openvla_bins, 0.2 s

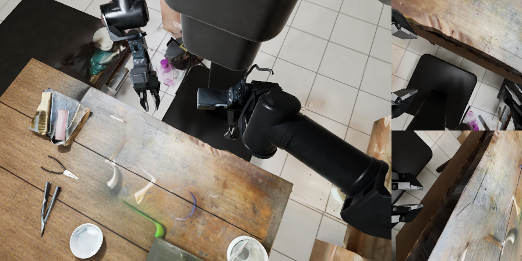R -160 -87 817, 9 85 51, -99 13 -4, 26. L 101 -27 701, -19 28 94, 3 -96 29, 86. Camera 691, 0 -30 -96

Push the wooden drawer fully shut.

133 119 128 128 128 128 65 128 128 128 128 128 128 205
